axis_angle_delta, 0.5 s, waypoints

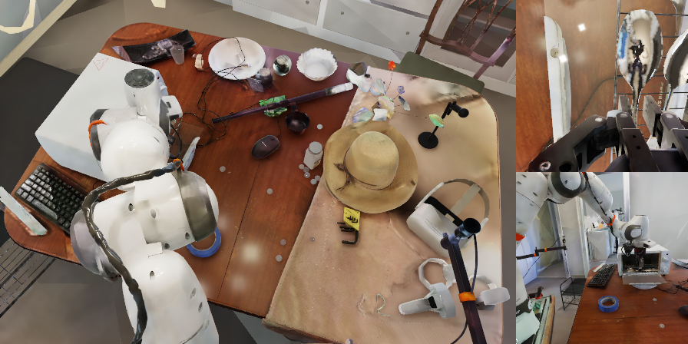R 666 222 106, 4 13 -99, 35 93 14, 16. Camera 49 -91 1114, 46 -1 -89, -1 -100 0

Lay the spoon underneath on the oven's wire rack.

position: 1.0 1.0 -1.9; rotation: -0.11 -0.38 -0.92 1.2; gripper: 0.0
